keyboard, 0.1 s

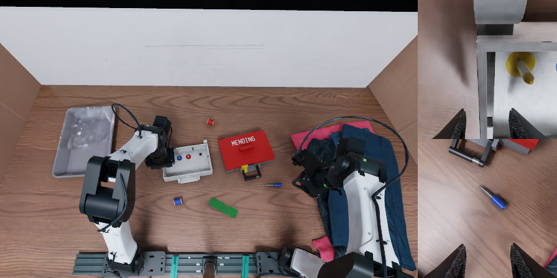R 302 709 204, -31 93 20, 76 12 64, 33. L -168 844 302, 0 100 -4, 99 0 16, 32. Camera 876, 1 89 45, 100 -1 0

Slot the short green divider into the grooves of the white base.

R> a8 f3 s3 q1 l1 z21 L> r4 w1 i1
